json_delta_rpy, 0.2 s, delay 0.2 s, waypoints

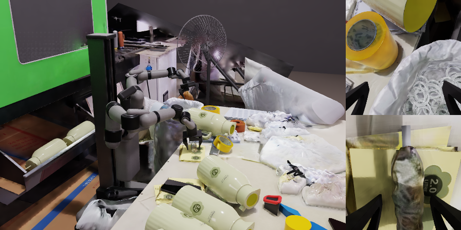R 441 -20 23, 7 14 -99, 96 25 10, 60. L 301 439 173, 43 -55 -71, -89 -37 -25, 90. Base. Camera 847 -1656 830, -29 89 -34, 95 31 0

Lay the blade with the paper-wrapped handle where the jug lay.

{"right": {"position": {"x": 0.4, "y": 1.3, "z": 1.2}, "rotation": {"roll": -0.3, "pitch": 0.1, "yaw": -0.2}, "grip": 0.20}, "left": {"position": {"x": 0.0, "y": 0.2, "z": -0.2}, "rotation": {"roll": 0.2, "pitch": -0.1, "yaw": 0.2}}, "base": {"forward": -0.1, "left": 0.0, "turn_left": 0.0}}
